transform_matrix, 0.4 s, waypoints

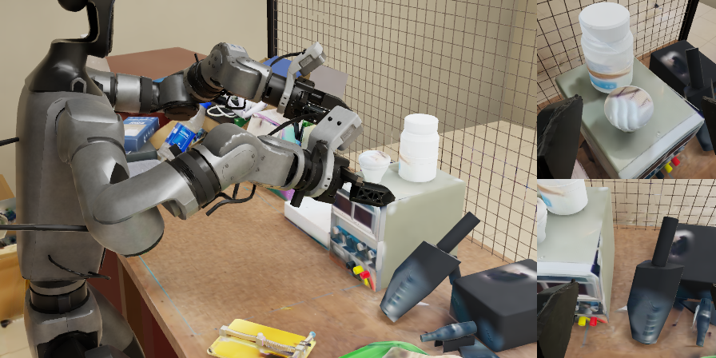R 334 -294 215, 92 9 -39, 10 -100 -1, 79. L 387 -139 264, 80 -49 -34, -53 -85 -1, 70. Camera -120 -972 555, 38 84 -38, 91 -41 0
right matrix: 0.385 0.097 0.918 0.334 0.030 -0.995 0.093 -0.294 0.922 -0.009 -0.386 0.215; gripper: 0.079
left matrix: 0.286 -0.527 0.801 0.387 -0.188 -0.850 -0.492 -0.139 0.940 -0.010 -0.342 0.264; gripper: 0.070

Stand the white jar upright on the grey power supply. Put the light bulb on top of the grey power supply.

right matrix: 0.384 0.099 0.918 0.334 0.030 -0.995 0.095 -0.294 0.923 -0.009 -0.385 0.215; gripper: 0.080
left matrix: 0.296 -0.528 0.796 0.382 -0.183 -0.849 -0.496 -0.135 0.938 0.001 -0.348 0.274; gripper: 0.071
